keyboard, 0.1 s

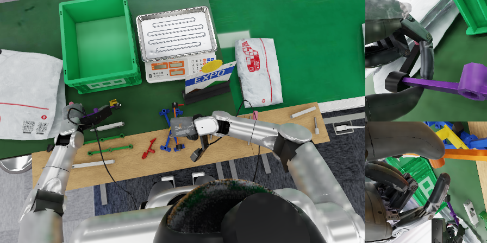R -16 919 148, -15 94 32, -99 -14 -3, 20, tips 65 141 102, 67 141 131, 26 100 80, 23 99 84, 8 124 87. L -425 960 236, -13 99 4, 38 8 -92, 5, tips 35 -139 96, 21 -128 141, -11 -109 87, -17 -111 85, -26 -133 88. Camera 1008, 0 98 22, 100 0 0

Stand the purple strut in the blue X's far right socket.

R> z5 L> r5 x5
